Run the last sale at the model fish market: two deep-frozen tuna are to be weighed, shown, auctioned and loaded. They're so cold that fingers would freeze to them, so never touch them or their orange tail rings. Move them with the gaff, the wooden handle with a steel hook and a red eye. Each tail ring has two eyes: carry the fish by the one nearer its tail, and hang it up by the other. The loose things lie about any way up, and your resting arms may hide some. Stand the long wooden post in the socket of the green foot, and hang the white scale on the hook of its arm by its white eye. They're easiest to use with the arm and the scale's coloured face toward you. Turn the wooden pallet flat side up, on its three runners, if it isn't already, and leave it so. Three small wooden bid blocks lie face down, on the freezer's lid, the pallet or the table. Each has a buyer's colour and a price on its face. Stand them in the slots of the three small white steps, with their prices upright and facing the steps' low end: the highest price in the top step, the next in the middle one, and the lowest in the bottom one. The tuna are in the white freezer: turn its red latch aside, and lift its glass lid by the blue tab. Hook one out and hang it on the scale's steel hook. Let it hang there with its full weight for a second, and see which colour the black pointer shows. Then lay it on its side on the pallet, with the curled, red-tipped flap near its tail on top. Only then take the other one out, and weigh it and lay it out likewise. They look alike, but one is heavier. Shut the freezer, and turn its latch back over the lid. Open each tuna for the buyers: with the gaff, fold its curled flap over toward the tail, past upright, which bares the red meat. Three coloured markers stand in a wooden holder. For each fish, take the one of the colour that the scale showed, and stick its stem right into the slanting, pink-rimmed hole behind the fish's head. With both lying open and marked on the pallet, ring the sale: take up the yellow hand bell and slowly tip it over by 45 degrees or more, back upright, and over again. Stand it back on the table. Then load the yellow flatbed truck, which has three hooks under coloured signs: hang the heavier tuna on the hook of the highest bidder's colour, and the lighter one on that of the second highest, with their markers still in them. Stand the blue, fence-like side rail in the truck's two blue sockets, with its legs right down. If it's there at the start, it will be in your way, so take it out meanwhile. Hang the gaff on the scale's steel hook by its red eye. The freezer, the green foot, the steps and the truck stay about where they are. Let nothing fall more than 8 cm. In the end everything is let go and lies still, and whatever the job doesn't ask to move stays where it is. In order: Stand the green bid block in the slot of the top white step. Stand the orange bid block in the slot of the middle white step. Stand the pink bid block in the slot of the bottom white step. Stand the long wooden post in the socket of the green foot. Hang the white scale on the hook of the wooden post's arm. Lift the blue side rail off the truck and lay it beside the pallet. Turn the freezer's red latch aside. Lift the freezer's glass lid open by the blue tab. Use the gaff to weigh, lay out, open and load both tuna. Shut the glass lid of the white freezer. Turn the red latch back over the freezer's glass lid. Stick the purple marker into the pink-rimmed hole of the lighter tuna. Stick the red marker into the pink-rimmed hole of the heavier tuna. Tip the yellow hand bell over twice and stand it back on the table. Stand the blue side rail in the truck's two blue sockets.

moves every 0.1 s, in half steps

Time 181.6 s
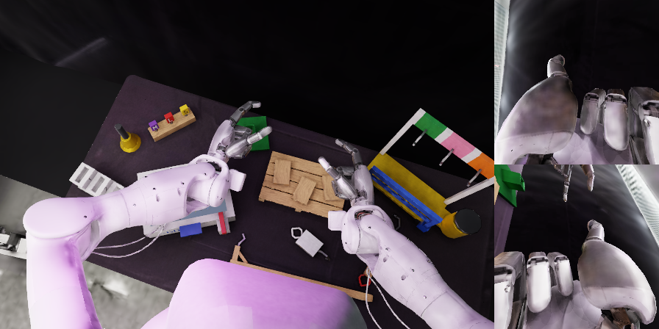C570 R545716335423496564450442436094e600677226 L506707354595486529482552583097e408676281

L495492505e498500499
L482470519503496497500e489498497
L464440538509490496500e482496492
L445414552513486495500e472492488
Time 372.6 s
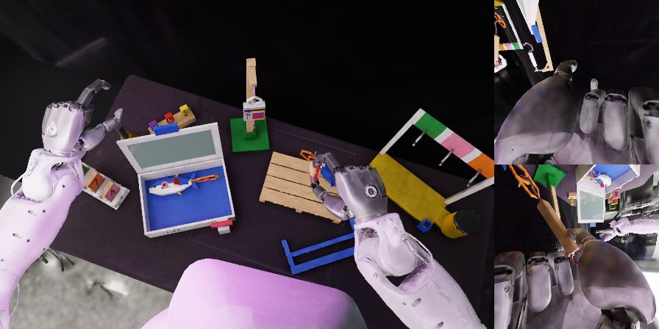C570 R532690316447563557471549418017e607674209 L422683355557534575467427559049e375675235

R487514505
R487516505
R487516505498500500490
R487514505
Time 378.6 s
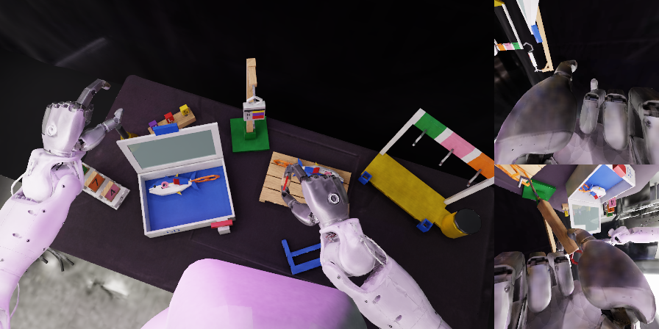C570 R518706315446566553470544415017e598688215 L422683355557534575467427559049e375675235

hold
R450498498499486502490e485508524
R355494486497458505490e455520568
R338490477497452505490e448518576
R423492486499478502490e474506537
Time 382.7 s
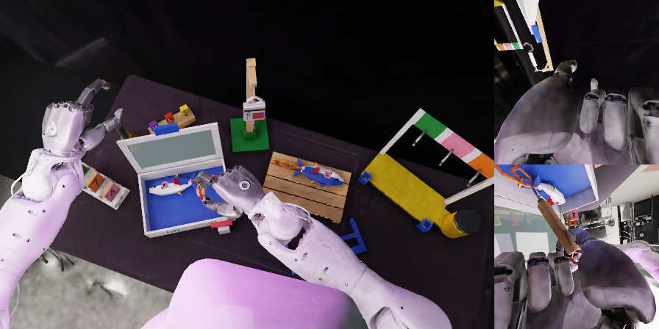C570 R469720313427566519516544411017e574694240 L422683355557534575467427559049e375675235

R500482500
R500486502
R500492502
R500496500
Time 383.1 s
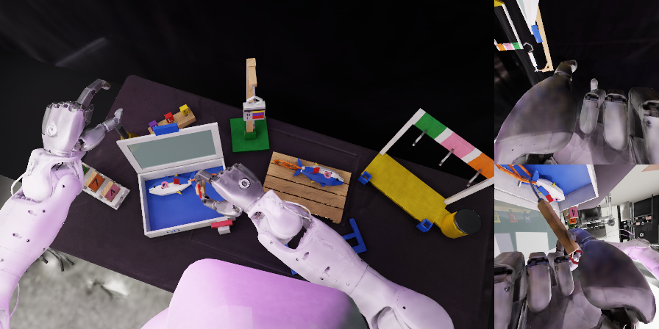C570 R468717313427566519516544411017e575694240 L422683355557534575467427559049e375675235

hold
hold
hold
R500488498
R499476496
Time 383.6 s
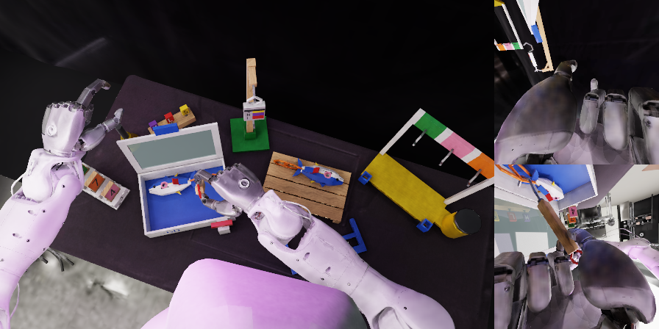C570 R468715312427566519516543411017e575693240 L422683355557534575467427559049e375675235

R500476498502502500490
R498476499
R495474497
R495478497502500501490
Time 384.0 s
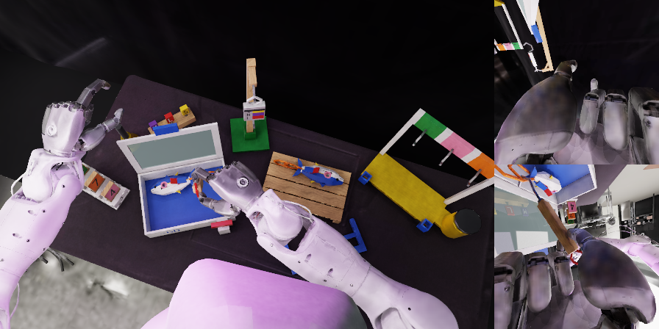C570 R468710312428566520515544412017e576692241 L422683355557534575467427559049e375675235

R495478497
R493474498
R491474498502500500490
R493482498
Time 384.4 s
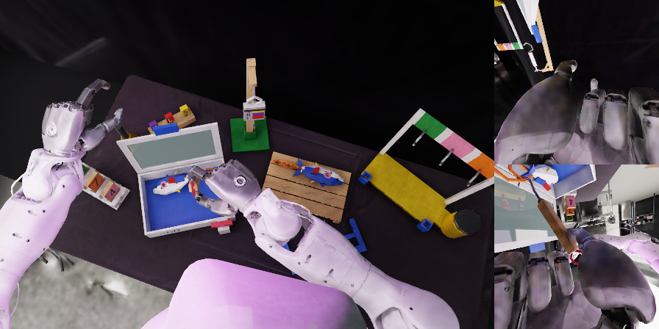C570 R466705311427565521515545412017e576691242 L422683355557534575467427559049e375675235

R491482496502500501490
R488478495
R486476495502500500490
R491484496
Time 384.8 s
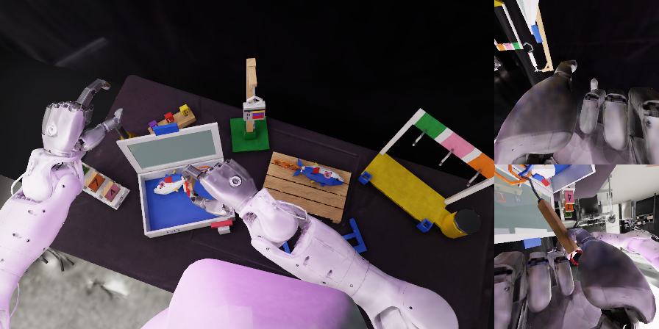C570 R464701310427565522515547413017e575690243 L422683355557534575467427559049e375675235

R489484497502500501490
R485480495
R486480495
R486482495504500499490
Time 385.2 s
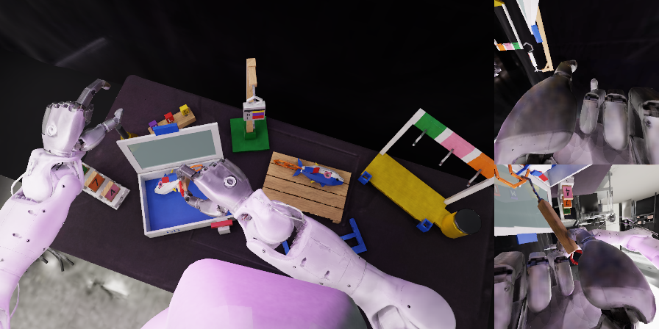C570 R461697309427564523515548413017e574690244 L422683355557534575467427559049e375675235

R482480494
R482482494
R482484494
R480484493502500501490
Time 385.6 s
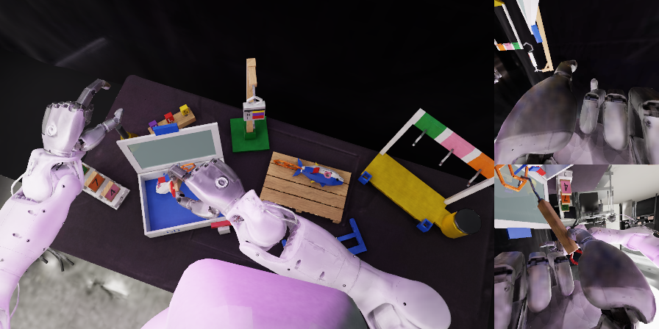C570 R457693308427564524515549414017e571689246 L422683355557534575467427559049e375675235

R480486494
R480486494
R478486493502500500490
R480488493
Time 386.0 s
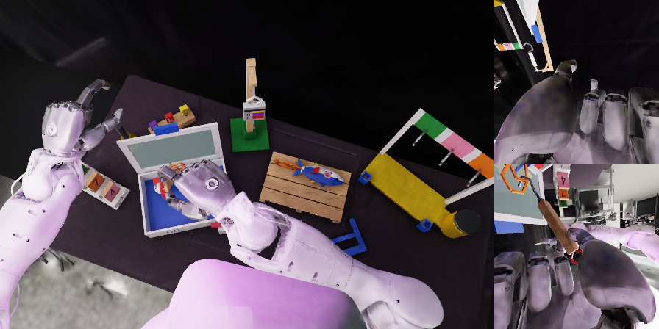C570 R453690307427563525514550415017e568689248 L422683355557534575467427559049e375675235

R480490493502498501490
R475490492
R478490493502500501490
R478492493
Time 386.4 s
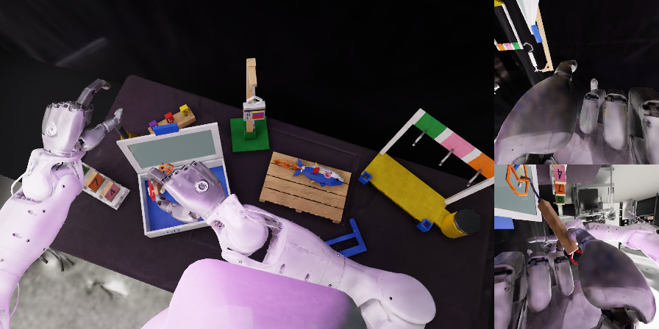C570 R448688305426563525515551415017e565689249 L422683355557534575467427559049e375675235

R474494494504500499490
R476494493
R475494492
R475496492e475512500
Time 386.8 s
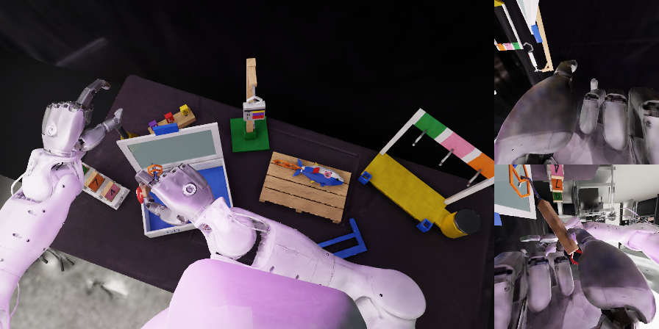C570 R443687304426562526515553416017e561689250 L422683355557534575467427559049e375675235

R476496493502500501490e477514497
R482492494
R486488495
R491480498
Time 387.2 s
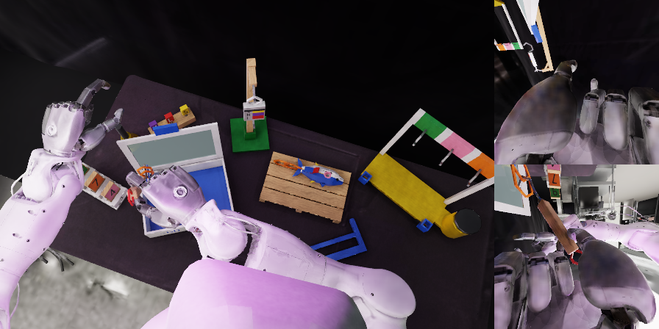C570 R439686302426562527514553417017e558690251 L422683355557534575467427559049e375675235

R494474499
R495476497
R498476499
R498474500
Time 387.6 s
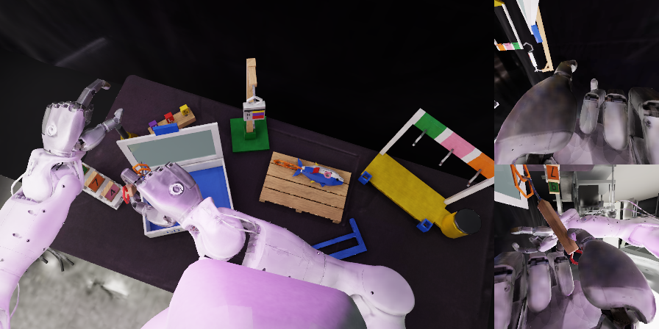C570 R438680302426562527514553417017e556689252 L422683355557534575467427559049e375675235

R498472499e490502500
R500482498e491506498
R500484500
R500476500
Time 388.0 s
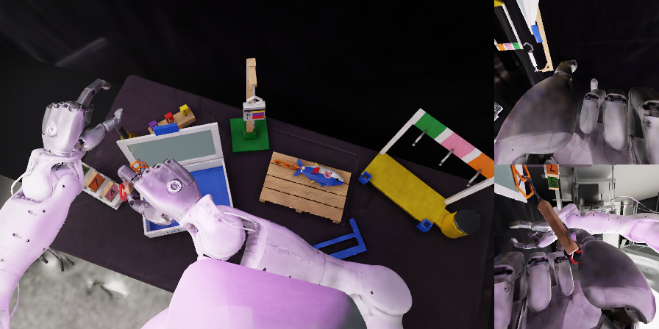C570 R438676302426562527514553417017e555689253 L422683355557534575467427559049e375675235

R498470500
R498482500
R500488498
R500486500
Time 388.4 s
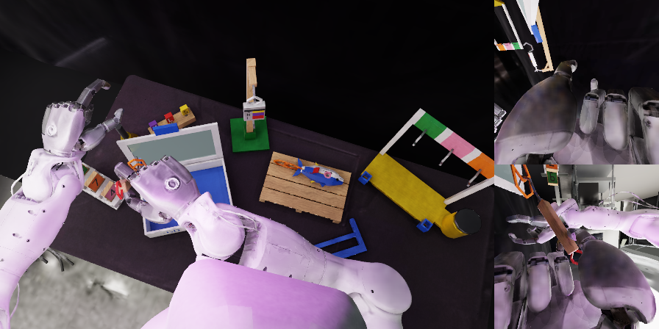C570 R438672302426562527514553417017e555687254 L422683355557534575467427559049e375675235

R500490500
hold
hold
hold
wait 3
